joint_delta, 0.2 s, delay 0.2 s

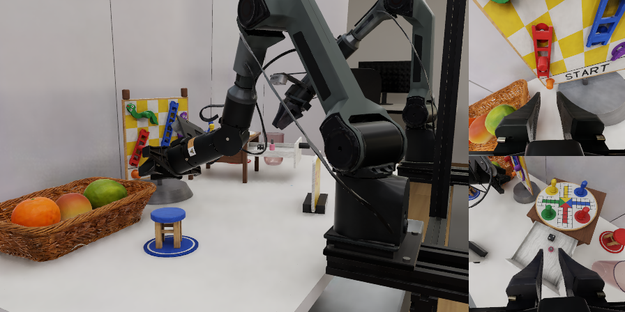R joints -11 92 -48 58 38 -98, 361 -247 154, 46 48 -75, 71 -70 -1, 27. L joints -28 130 -58 -40 -47 43, 492 160 78, 91 5 -41, -14 -90 -41, 29. Camera -123 877 282, 48 -86 -18, -87 -49 0

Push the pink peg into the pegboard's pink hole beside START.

R486497512487496483499 L500500500500500500501
